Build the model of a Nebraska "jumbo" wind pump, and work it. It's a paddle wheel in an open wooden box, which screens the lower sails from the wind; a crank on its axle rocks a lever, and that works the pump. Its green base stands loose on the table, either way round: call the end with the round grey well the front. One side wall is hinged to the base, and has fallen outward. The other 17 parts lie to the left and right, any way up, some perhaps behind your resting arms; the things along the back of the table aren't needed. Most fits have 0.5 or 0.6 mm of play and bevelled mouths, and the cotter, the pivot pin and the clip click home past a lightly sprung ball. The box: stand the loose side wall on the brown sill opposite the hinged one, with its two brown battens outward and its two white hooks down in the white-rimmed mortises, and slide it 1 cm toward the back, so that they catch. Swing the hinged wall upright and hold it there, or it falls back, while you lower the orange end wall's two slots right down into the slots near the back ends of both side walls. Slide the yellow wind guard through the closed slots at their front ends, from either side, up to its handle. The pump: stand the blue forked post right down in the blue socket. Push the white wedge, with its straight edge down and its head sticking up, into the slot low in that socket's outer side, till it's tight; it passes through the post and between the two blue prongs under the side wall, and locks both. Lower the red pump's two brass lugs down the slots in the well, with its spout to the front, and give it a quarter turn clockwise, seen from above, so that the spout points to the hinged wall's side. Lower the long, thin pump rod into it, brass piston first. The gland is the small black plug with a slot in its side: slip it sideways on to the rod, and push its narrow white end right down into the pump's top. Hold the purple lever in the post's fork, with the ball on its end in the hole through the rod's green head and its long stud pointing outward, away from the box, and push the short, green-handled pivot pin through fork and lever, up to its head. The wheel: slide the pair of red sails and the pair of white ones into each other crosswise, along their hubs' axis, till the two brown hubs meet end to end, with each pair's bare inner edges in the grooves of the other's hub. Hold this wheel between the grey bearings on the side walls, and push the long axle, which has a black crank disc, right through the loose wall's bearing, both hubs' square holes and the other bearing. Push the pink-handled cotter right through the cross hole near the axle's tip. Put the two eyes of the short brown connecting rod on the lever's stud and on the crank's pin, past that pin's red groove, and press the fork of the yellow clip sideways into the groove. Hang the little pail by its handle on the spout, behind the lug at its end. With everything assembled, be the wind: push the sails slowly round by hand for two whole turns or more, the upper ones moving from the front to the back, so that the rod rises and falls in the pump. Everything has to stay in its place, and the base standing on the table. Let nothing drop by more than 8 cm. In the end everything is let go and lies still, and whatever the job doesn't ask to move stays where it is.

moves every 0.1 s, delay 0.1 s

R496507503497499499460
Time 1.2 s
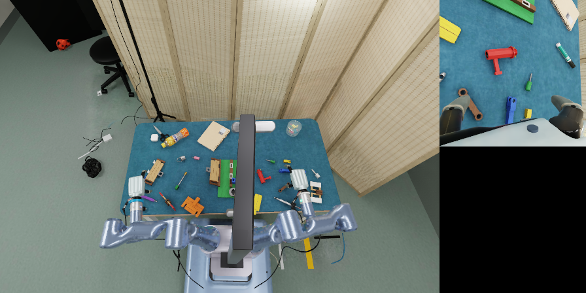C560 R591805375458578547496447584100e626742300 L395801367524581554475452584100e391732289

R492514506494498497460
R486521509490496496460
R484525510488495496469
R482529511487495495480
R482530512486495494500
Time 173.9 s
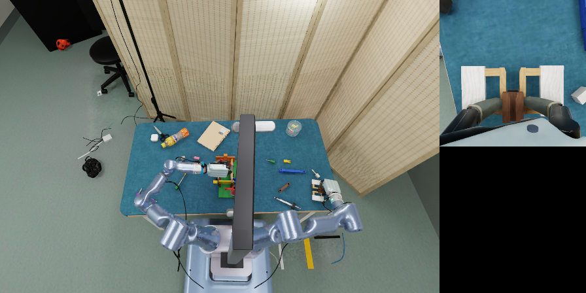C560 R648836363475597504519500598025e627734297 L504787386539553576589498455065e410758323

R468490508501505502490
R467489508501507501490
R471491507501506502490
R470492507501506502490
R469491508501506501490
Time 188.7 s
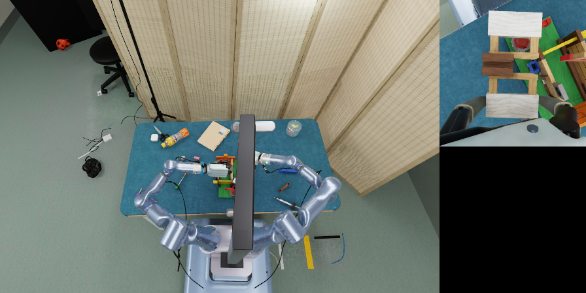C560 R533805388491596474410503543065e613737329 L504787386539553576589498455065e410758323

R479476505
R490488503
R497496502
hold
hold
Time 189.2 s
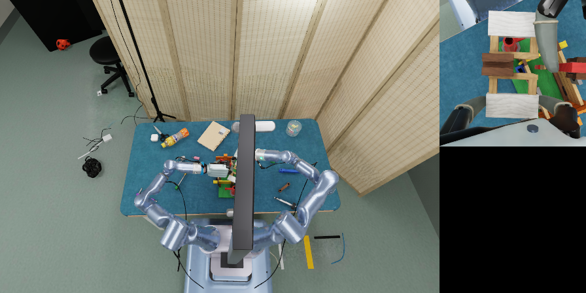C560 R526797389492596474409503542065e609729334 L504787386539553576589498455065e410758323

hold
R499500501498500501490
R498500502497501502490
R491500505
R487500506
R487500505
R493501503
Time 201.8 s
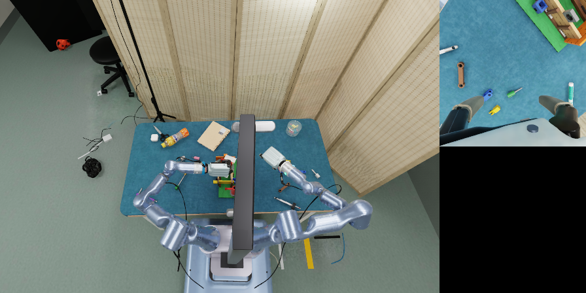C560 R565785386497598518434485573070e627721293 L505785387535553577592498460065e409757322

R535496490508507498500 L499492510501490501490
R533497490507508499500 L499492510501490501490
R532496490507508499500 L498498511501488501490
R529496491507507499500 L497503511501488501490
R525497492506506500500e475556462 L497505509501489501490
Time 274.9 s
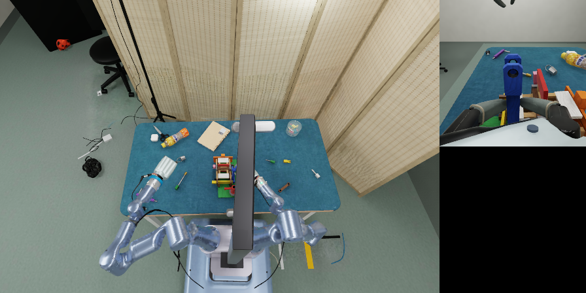C560 R517808383404526497497501600015e603780290 L430783376495595532551475582021e397734262

hold
hold
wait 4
R500503500
R500506500
R500508500
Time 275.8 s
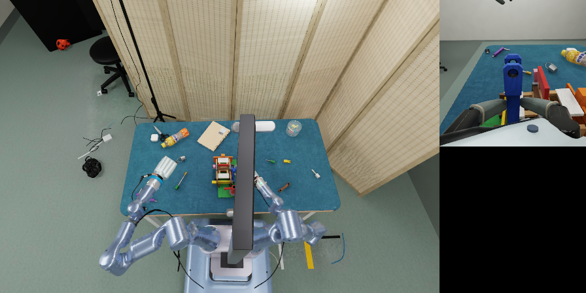C560 R517810383404527497497501600015e602780291 L430783376495595532551475582022e397734262

R501507501
R501504501
R500506500
R500508500
R501506500
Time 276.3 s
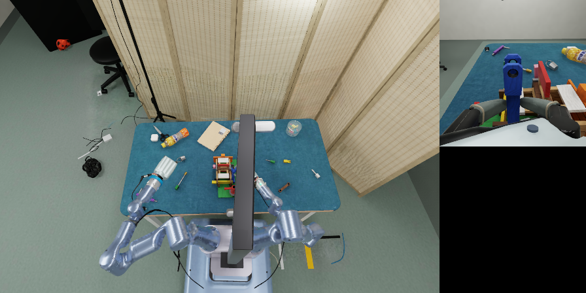C560 R517812383404527497497501600015e600781289 L430783376495595532551475582022e397734262

R500502500
hold
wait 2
R501505500
R501510500
R500507500
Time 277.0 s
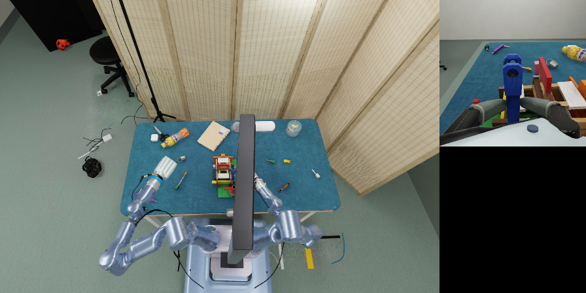C560 R517814383404527497497501600015e599783288 L430783376495595532551475582022e397734262

R500506500
R500507500
R501507500
R500507500500501501490
R500507500
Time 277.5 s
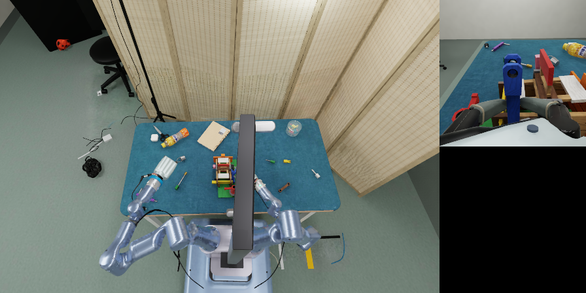C560 R517818383404527497497501600015e595785286 L430783376495595532551475582022e397734262

R500507500e494503498
R500504500
R500503500
hold
hold
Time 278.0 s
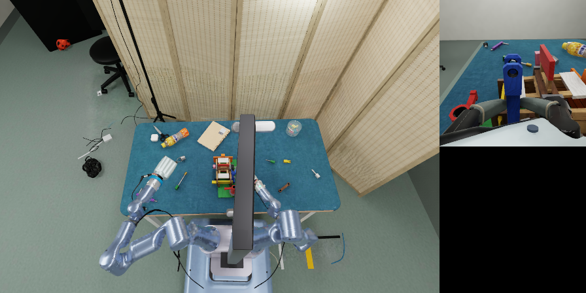C560 R517820383403526498498501600015e593786284 L430783376495595532551475582022e397734262

hold
hold
R500501500499500500516
R500501500499500500516
R500501500500500499512
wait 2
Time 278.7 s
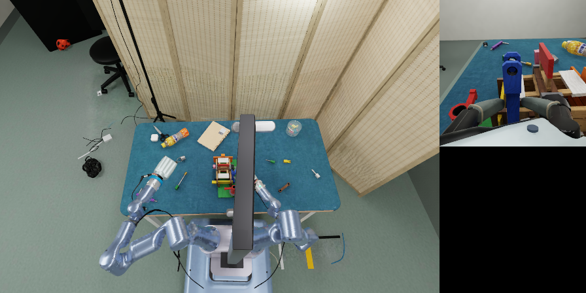C560 R517820383404527498498502600020e593785285 L430783376495595532551475582022e397734262

hold
R506497499
R511496499
R510497500
R509497501
R508496500
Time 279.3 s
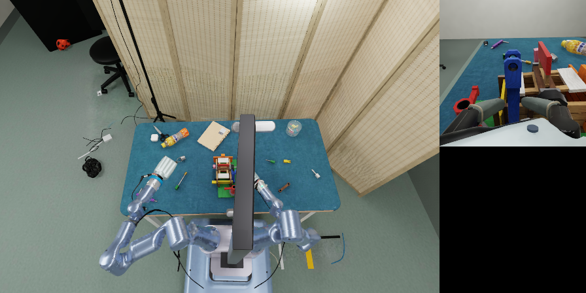C560 R520820383404527498498502600020e595784284 L430783376495595532551475582022e397734262

R509496500
R508497500
R508497500
R508497500
R508497500
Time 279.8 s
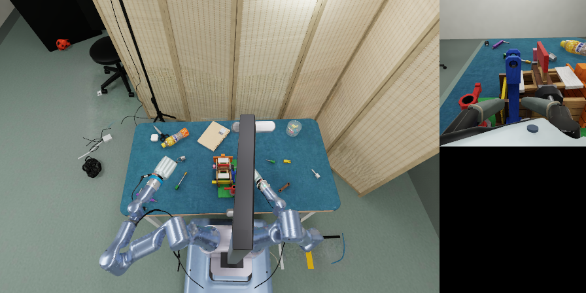C560 R524819383404527497498502600020e598783284 L430783376495595532551475582022e397734262

R504498500
R502498501
hold
hold
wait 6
R504490494498499501540
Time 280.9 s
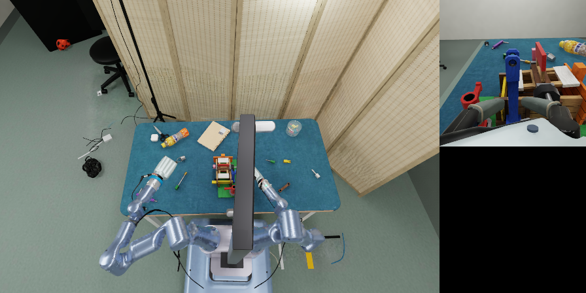C560 R525818383404527498498502600021e600781284 L430783376495595532551475582022e397734262

R509480488496498502540
R515471481494497501529
R518466477492497501512
R520461474492496500507
R521459474491496500500
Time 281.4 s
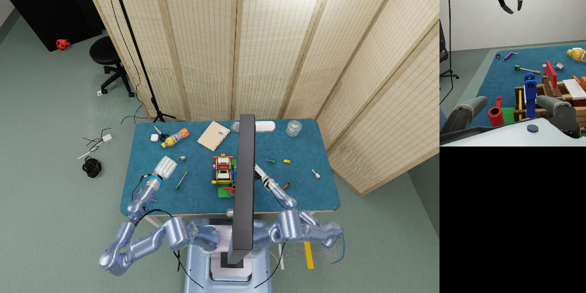C560 R532801374403521490493512599063e618760287 L430783376495595532551475582022e397734262

R520457475491496501500
R520455477491495501500
R517453479491495501500
R515451481491494500500
R499463494493494498500
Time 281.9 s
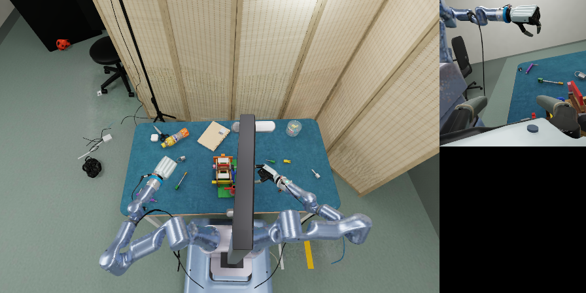C560 R540779364403515481485527595063e628729288 L430783376495595532551475582022e397734262

R485476508495494496500
R479501511501496495500
R482523511505499494500
R482532509505501496500
R488519505503501498500e498512523
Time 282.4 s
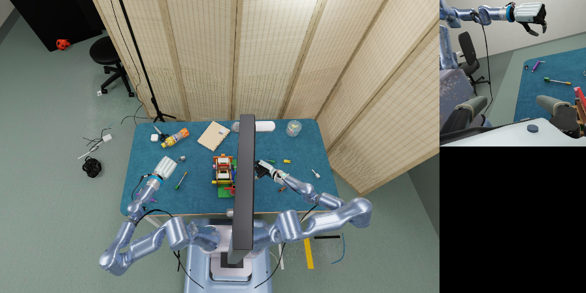C560 R533777367406522475482529594063e626717299 L430783376495595532551475582022e397734262

R490521502503501498500e498514519
R491531500508499493500
R487535500506502496500
R491521500503502499500
R492522498503502499500
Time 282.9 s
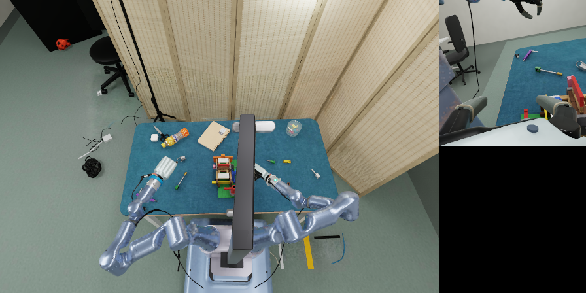C560 R528790368407529479485522596063e625731308 L430783376495595532551475582022e397734262

R494531498506502496500
R491537496506503496500
R494522498503502498500
R495523496503502499500
R496531496506502496500
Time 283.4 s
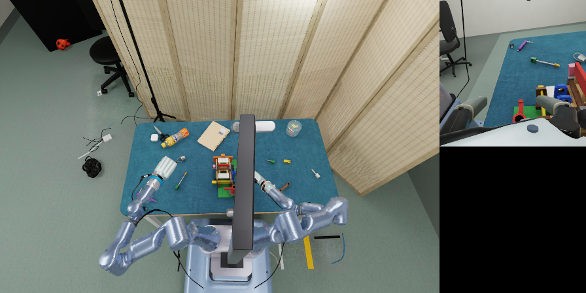C560 R524803367408536484488513598063e622750306 L430783376495595532551475582022e397734262

R493538492506503496500
R495522496504502498500
R495523495503502498500
R495530494506502496500
R495532492505502497500
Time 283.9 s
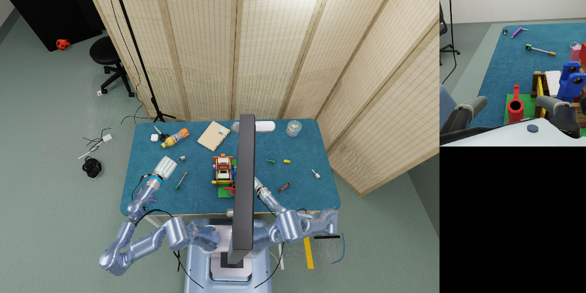C560 R522816365409541490492505600063e617763299 L430783376495595532551475582022e397734262

R494527493504502497500
R495525494504501497500
R496517495503501498500e488514486
R493511497e489512491
R488507499
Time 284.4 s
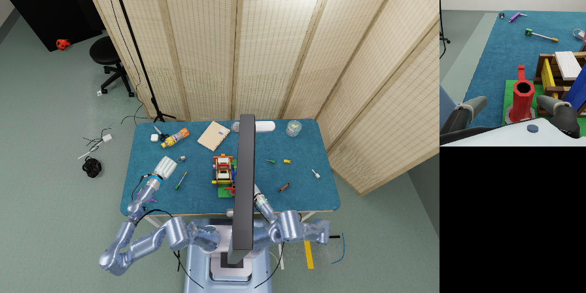C560 R519828362411546496494499600063e609774291 L430783376495595532551475582022e397734262

R489506499
R491505499
R492504499
R492504500
R495503500
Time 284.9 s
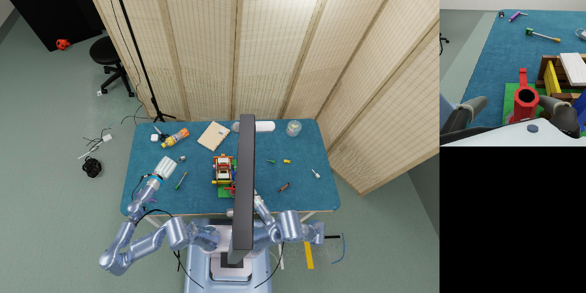C560 R515830361411546496494499600063e606777290 L430783376495595532551475582022e397734262

R498502499
hold
R499501502
R499501505
R500500506
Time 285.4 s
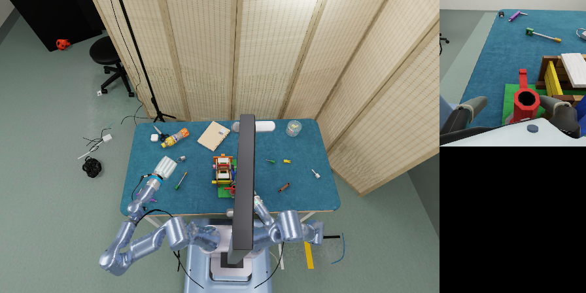C560 R514831362411546496494499600063e605778291 L430783376495595532551475582022e397734262

R500500505
R500501503
R500501502
hold
hold
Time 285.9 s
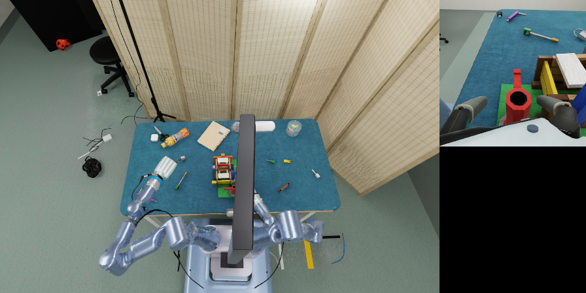C560 R514830364411546496494499600063e605778292 L430783376495595532551475582022e397734262

hold
R500501498
R500501496
R511495496
R522489498
R530487501
R530487501
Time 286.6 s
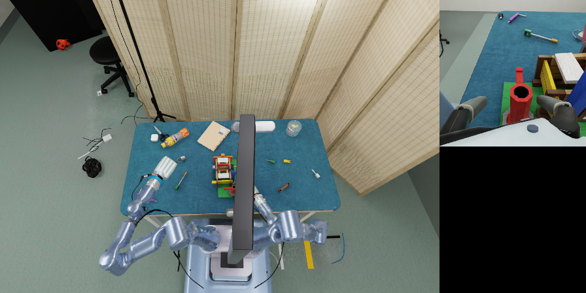C560 R521827363411545496495499600063e609774291 L430783376495595532551475582022e397734262

R526493510502502497464
R522500518503504495464
R523502524503506494483
R526501527504507493500
R524500525504506494500e498503499
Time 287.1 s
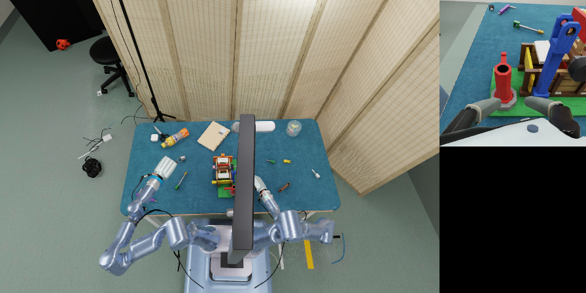C560 R531826370414551503500495600029e613770291 L430783376495595532551475582022e397734262

R524500524503506494500e498503498
R525501523503507495500
R527500525503508495500
R528499524503507494500
R529498523503507494500
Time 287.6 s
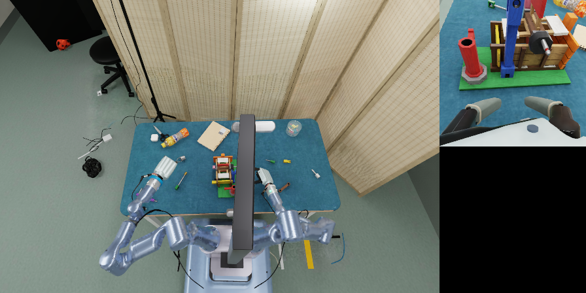C560 R545826384422560517512488599029e612771292 L430783376495595532551475582022e397734262

R531499523502508493500
R532498522502508494500
R532497520502508495500
R534498519502508494500e499502500
R534497518501509494500e498502500
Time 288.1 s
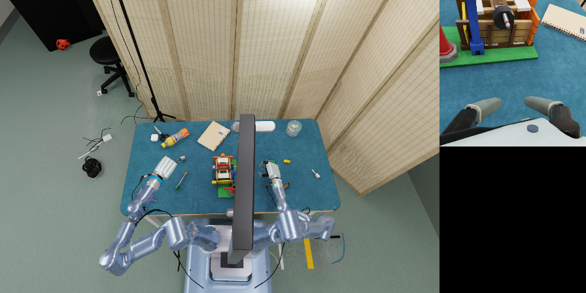C560 R559825394431567528522483596029e613770295 L430783376495595532551475582022e397734262

R533497517501509495500
R533497516501509496500
R535497514501508495500
R536497513500508495500
R537497512500509495500
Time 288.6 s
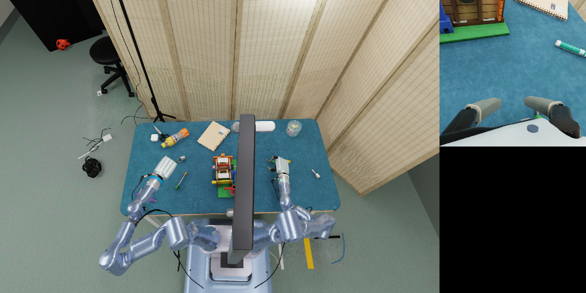C560 R575824402442572538534479592029e612770296 L430783376495595532551475582022e397734262

R537497511500509496500e499501501
R538498509499509496500e499501500
R537498507499509496500
R536499505499509497500
R538498504499510497500
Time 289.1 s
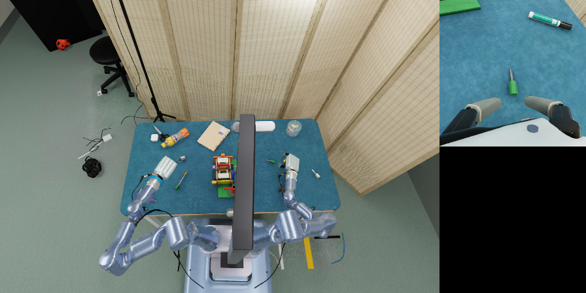C560 R593823408453576545546477586029e613769298 L430783376495595532551475582022e397734262

R539499503498510496500
R539499501498510497500
R539499499498510498500
R539500497497510497500
R538501495497509498500e500500498
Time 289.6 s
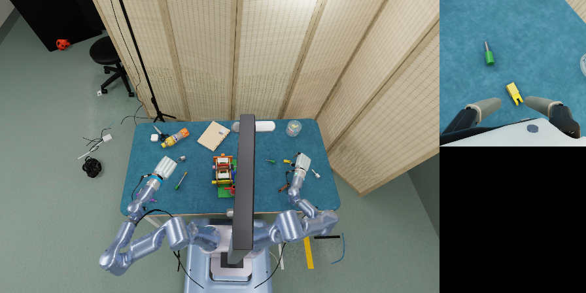C560 R612823408465580549558477578029e614767299 L430783376495595532551475582022e397734262

R537502494497509499500e500501497
R537504492497510500500
R535505489496510500500
R536505487495510500500
R536505487495510500500
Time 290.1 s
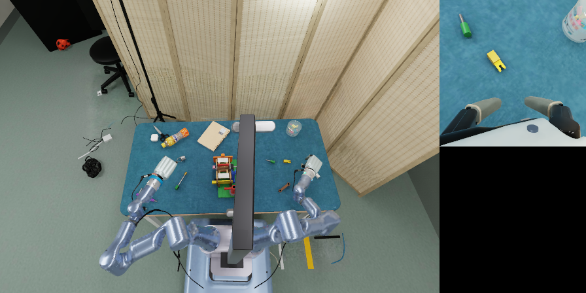C560 R632825404475584548571482568029e615766299 L430783376495595532551475582022e397734262

R535507485496510501500
R533508482496510502500
R532510480495510502500
R528510480495509503500
R522510482495508503500e499503494
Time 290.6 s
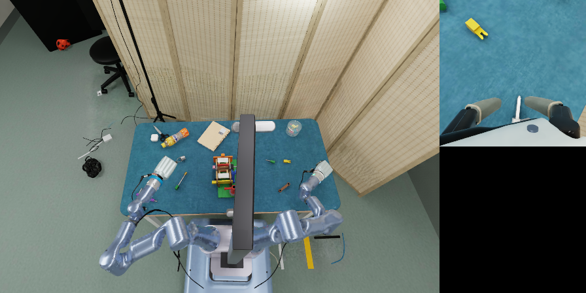C560 R646829397480587545581489558029e616764300 L430783376495595532551475582022e397734262

R517508484496506503500e498505494
R512508487498505503500
R509506491499503502500
R507505493499503502500
R506504493498502502500
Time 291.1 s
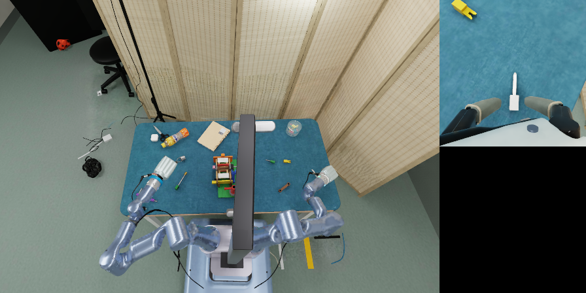C560 R653833391480588542586495551029e616765298 L430783376495595532551475582022e397734262

R506503493498502501500
R506503494e495508495
R506504493499502501500e494510494
R505505493499503502500
R504503494499502502500
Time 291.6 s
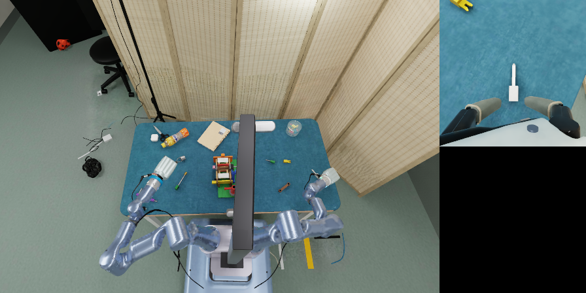C560 R655835389479589540588498548029e615766297 L430783376495595532551475582023e397734262

R502502496
R502500498e498503499
hold
hold
hold
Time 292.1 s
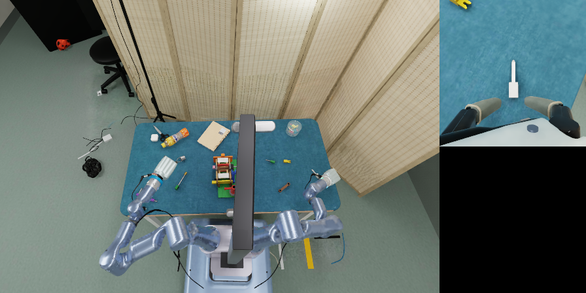C560 R656835388478589540588500547029e614768296 L430783376495595532551475582023e397734262

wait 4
R500510501
R500518501
R498520502
R497516502
R497509502e491510502
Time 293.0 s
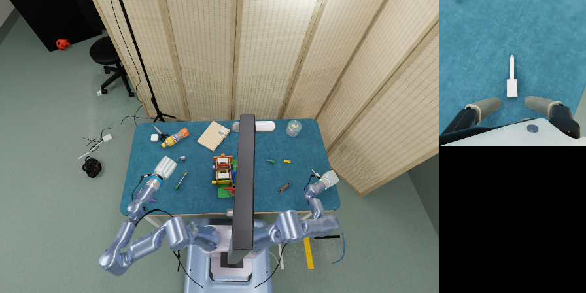C560 R656842388479589540588500547029e612770298 L430783376495595532551475582023e397734262

R498507503e491510503
R498506504
R498507504
R497506505
R497506504
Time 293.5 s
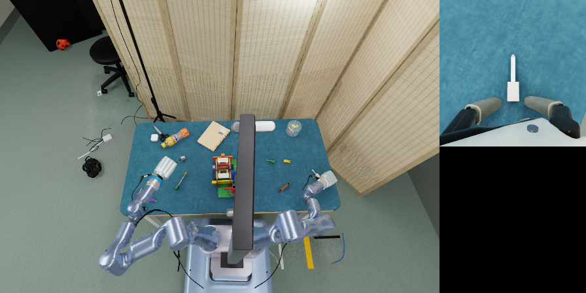C560 R656845389479589540588500547029e609773299 L430783376495595532551475582023e397734262

R498506504
R499505503
R499502502500500500470
R499500501500500500470
R500500501500500500490
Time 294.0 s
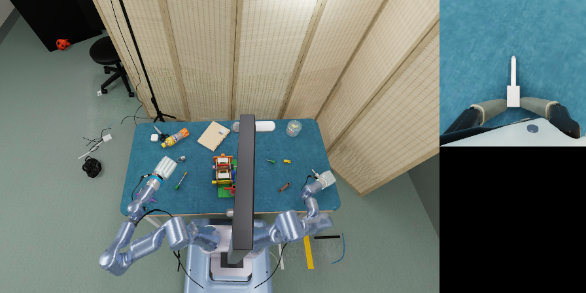C560 R655847390479589540588500547014e608774301 L430783376495595532551475582023e397734262

R500500501500500500490
R500500501500501500490
hold
hold
hold
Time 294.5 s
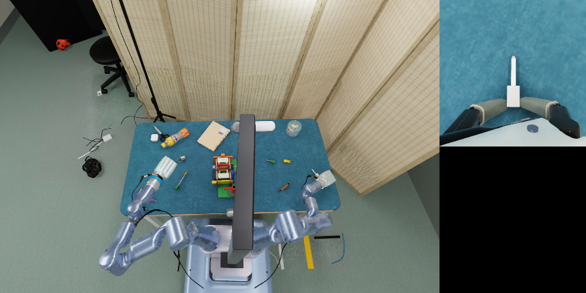C560 R655847390479589540588500547014e608774301 L430783376495595532551475582023e397734262

hold
R500493500
R500488500
R501478500
R502473499
R503481500
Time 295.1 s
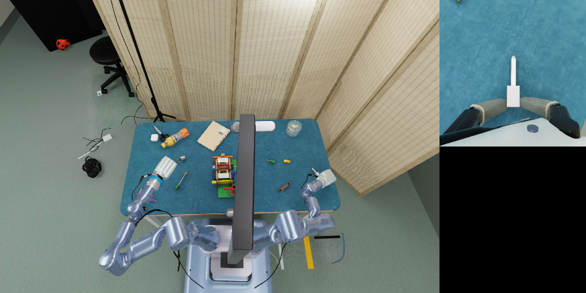C560 R654842390478589539588501547014e609773300 L430783376495595532551475582023e397734262

R503493499e499502496
R501500498e497504497
hold
hold
hold
